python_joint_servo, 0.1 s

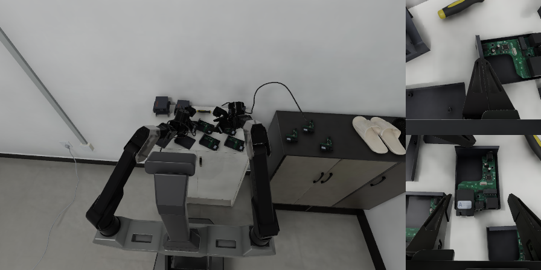R joints 13 139 -108 16 39 -38, 516 -105 50, 34 74 -59, 91 -41 0, 69. L joints -33 144 -105 -8 1 1, 539 -10 36, 71 -45 -55, -53 -85 0, 0. Camera -218 -93 934, 60 3 -80, 6 -100 0
right.servo_j([0.219, 2.432, -1.883, 0.283, 0.683, -0.671])
right.gripper.move(0.069)
left.servo_j([-0.576, 2.518, -1.841, -0.147, 0.018, 0.020])
left.gripper.move(0.000)

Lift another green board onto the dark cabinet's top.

right.servo_j([0.220, 2.437, -1.882, 0.282, 0.686, -0.674])
left.servo_j([-0.576, 2.523, -1.858, -0.119, 0.021, 0.022])
